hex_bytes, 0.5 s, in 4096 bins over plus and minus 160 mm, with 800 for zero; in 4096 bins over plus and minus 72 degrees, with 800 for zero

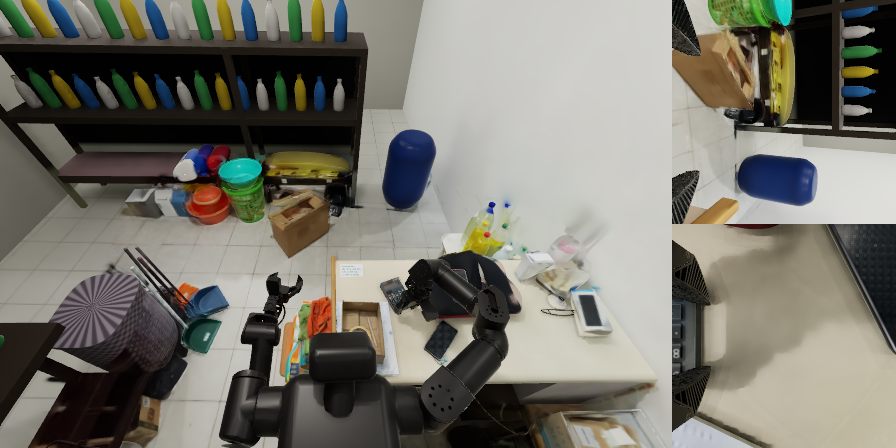R 332 1178 574, -1 100 5, -93 0 -38, 57. L -200 1092 718, 15 26 95, 99 -1 -15, 95. Camera 1186, 1 73 69, 100 -1 0

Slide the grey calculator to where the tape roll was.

7DE80066880080480062D800800800800800800000
